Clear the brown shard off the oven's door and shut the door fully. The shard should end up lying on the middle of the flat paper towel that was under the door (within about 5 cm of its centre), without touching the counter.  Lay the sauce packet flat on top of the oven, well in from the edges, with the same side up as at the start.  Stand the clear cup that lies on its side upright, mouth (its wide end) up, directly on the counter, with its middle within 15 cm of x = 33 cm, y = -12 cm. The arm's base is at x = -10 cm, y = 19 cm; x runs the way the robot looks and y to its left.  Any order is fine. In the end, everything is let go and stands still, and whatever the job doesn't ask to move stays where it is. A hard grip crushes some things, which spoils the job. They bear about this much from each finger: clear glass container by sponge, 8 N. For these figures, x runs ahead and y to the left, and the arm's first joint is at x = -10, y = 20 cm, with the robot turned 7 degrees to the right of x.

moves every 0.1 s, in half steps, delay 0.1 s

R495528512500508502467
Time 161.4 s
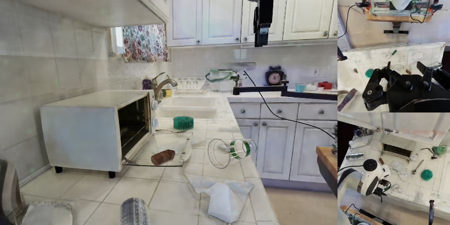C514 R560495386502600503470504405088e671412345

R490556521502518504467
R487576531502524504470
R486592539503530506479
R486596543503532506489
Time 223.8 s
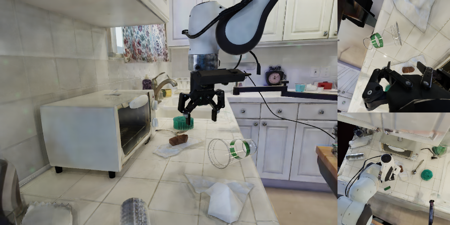C514 R526552405500599511403503474088e614416366

R541498468512558501500
R541498468510558501500
R543498470510558501500
R543498472512556499500
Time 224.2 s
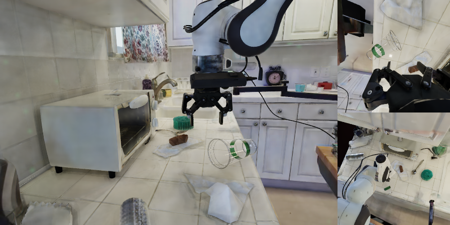C514 R529552401502599516400502502088e616415363

R545498472512556497500
R545498472512558495500
R545498472512558495500
R542500476513558493500
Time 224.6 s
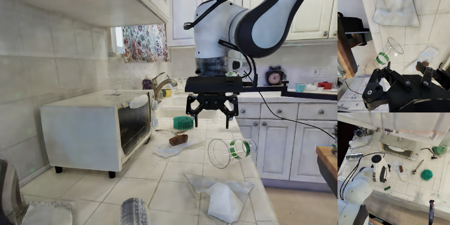C514 R533553397507598519405501530088e617414362

R540502477513558493500
R538504479513556491500
R534506483513556489500
R525504490511540491500
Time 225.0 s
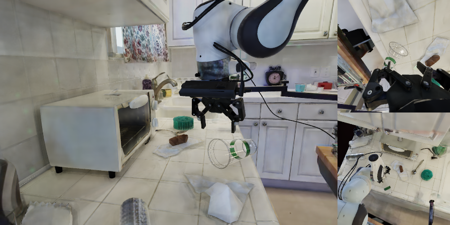C514 R538554392516597521418501558088e617414361

R517506493511538491500
R513508493511536489500
R513510493511536489500
R511512491509538489500
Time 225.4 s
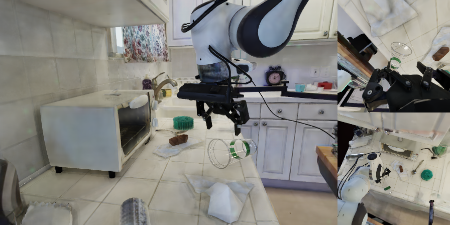C514 R540554391521595521428500570088e616414360

R509514489509540489500
R509514489509540489500
R505512490505530490500
R503508492503518492500
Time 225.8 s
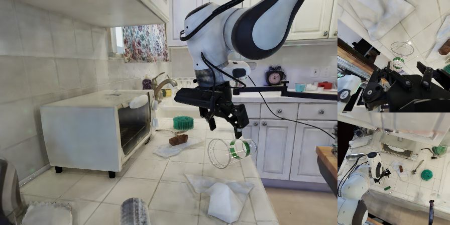C514 R542556390528594521442499582088e613416360

R503506494501512494500
R503502494501508494500
R503500494501506494500
R503500494501506494500
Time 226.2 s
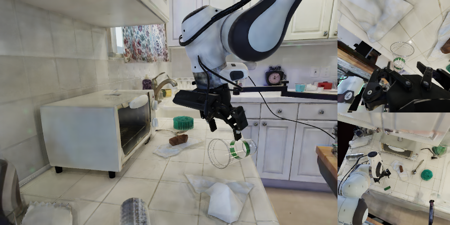C514 R542556390530593521445499583088e611416360

R501502494500504496500
R498502496
hold
hold
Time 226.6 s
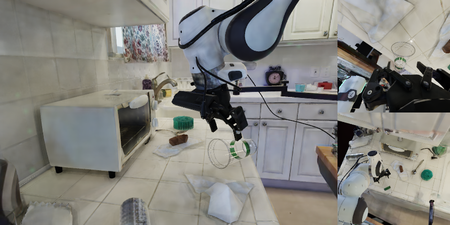C514 R542557389532593520446500584088e610417359

hold
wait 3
R508518503500502500500
R513536507
R513536507
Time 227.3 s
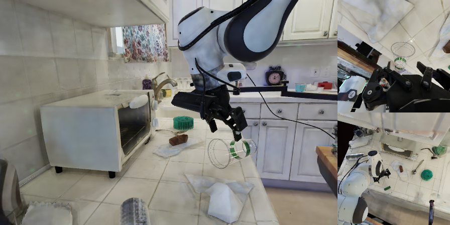C514 R543557390533592520447500585088e609418359

R513546507
R509546507500502504500
R507546507499502506500
R510542505499502506500
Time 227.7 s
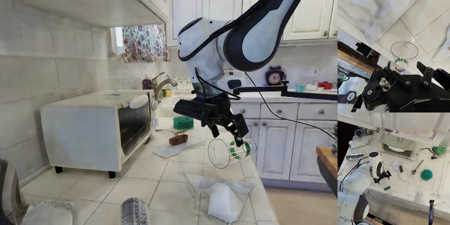C514 R544563391535592520448501585088e606419360

R510536505499500506500
R510530505499500506500
R508528505499500506500
R508526505499498506500
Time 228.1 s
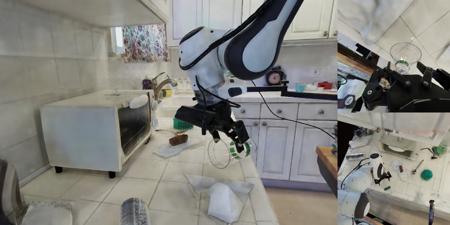C514 R545567391535592520449501586088e604421360

R508526505499498506500
R508522505499498506500e497502492
R506518505499498506500e499500492
R504512500499498506500
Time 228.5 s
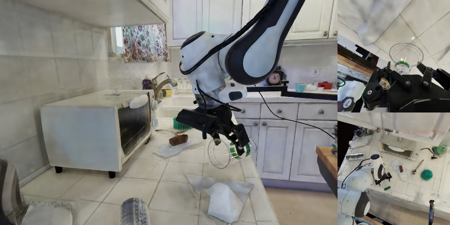C514 R546569392535592520449500586088e603421360

R502510496497496506500
R502508496497496506500
R502508496497496506500
R504506496498498504500
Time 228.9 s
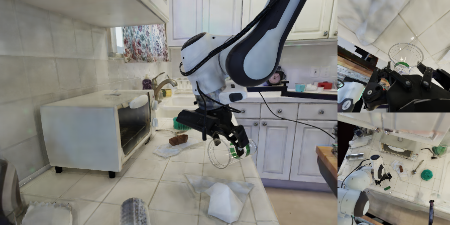C514 R546570392534592520449500586088e602422359

R504502496
hold
hold
R500496500
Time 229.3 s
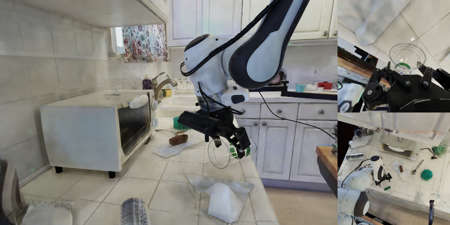C514 R546571392533592520449500586088e602422359

R500494500
R500494500
R502496500
hold
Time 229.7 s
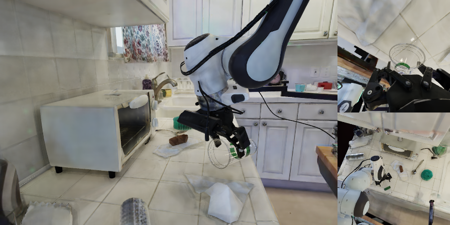C514 R546570392532593520448500586088e602421359

hold
hold
hold
hold
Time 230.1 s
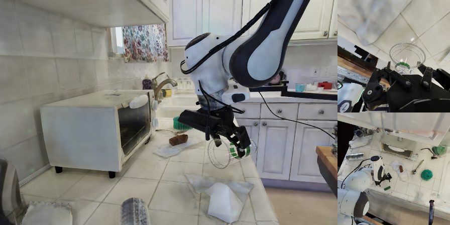C514 R546570392532593520448500586088e603421359

hold
R500500500500500500489
R500500498500498500489
R494498495500498500491
R489496491
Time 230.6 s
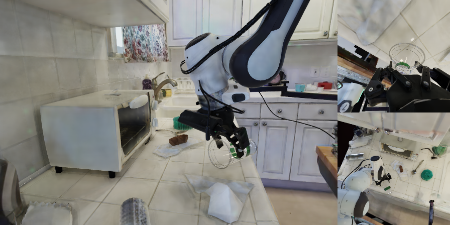C514 R546570392532593520448500586078e603421359

R487490491495496508500
R485482491489494515500
R485474491482484524500
R491466493477476532500
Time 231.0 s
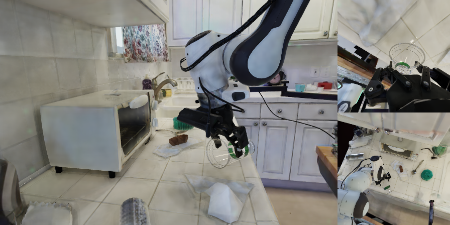C514 R544569391527595517445501584078e606420360

R496464498475468532500
R500462498475462532500
R502472498482472522500
R502482496491482513500
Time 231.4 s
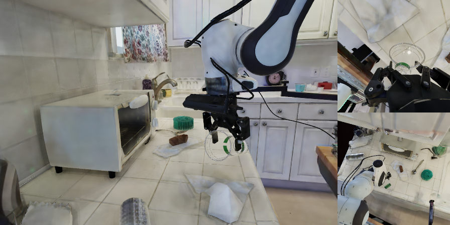C514 R543565391512599509434501575078e612416361

R503492494497492506500
R497498492
R497502494
R496502496
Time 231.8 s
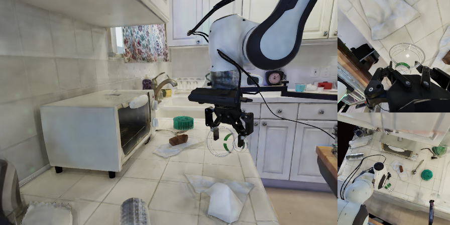C514 R544563391508599507430501571078e616414362

hold
hold
hold
hold
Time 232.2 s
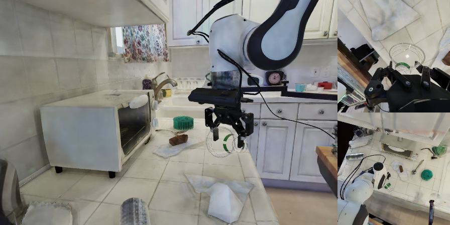C514 R543563390507599507430500571078e616414362

hold
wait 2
R497494508491486507500
R495486514485472515500
R498480524478464518500
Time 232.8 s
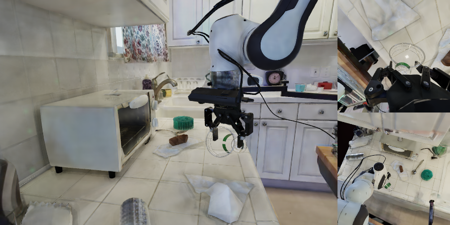C514 R543563391506600505427500569078e617414362

R503474530474458520500
R507472535472456520500
R507472535472454520500
R509474535471454515500
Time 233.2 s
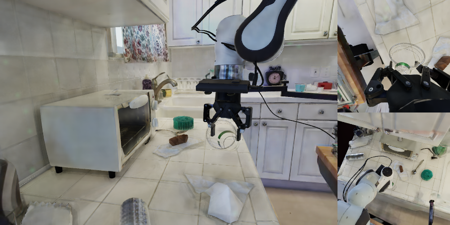C514 R543560397494599491414499550078e620413365

R509474533467454513500
R501474536463454511500
R494474542461454511500
R492478549461454509500
